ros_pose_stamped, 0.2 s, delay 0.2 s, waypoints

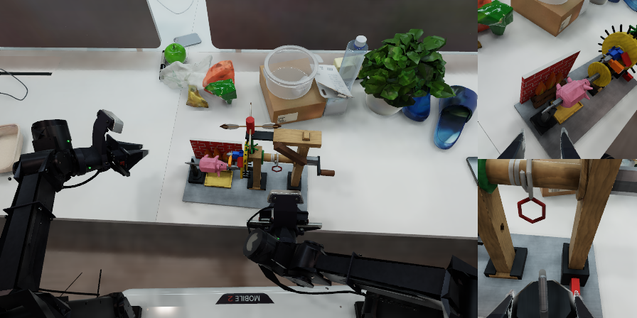R 253 -98 132, 91 -9 -41, -9 -100 3, 39. L 352 236 244, 49 -71 -51, -70 -66 26, 25. Camera -20 -14 863, 48 3 -88, -2 -100 -4
right_pose: {position: {x: 0.2533, y: -0.0979, z: 0.1316}, orientation: {x: 0.840, y: -0.028, z: 0.540, w: 0.036}}
right_gripper: {position: 0.0393}
left_pose: {position: {x: 0.3518, y: 0.2359, z: 0.2445}, orientation: {x: 0.820, y: -0.283, z: 0.398, w: 0.297}}
left_gripper: {position: 0.0247}

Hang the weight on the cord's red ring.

right_pose: {position: {x: 0.2790, y: -0.0800, z: 0.1132}, orientation: {x: 0.788, y: -0.082, z: 0.608, w: 0.053}}
right_gripper: {position: 0.0000}
left_pose: {position: {x: 0.3512, y: 0.2362, z: 0.2445}, orientation: {x: 0.821, y: -0.282, z: 0.396, w: 0.298}}
left_gripper: {position: 0.0261}
